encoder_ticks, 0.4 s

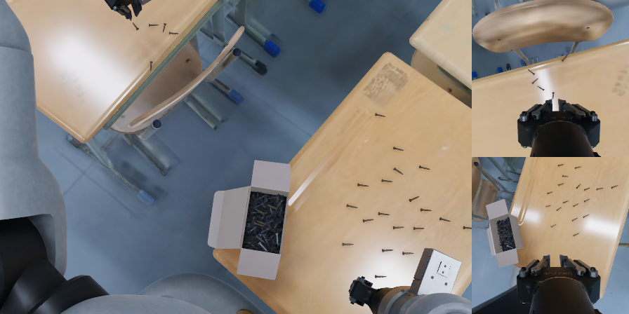R joints -30 38 -32 134 140 -37 84, 278 -98 144, 12 21 -97, 29 -94 -17, 20. L joints 133 47 -22 -75 -36 -12 28, 431 585 63, 2 15 -99, -98 20 1, 13. Camera 107 20 1029, 23 20 -95, 65 -76 0
1709,2480,1684,3571,3646,1631,3001,20,3564,2581,1792,1199,1638,1915,2372,13

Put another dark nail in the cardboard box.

1709,2480,1684,3571,3646,1631,3001,20,3632,2566,1745,1249,1646,1915,2368,14
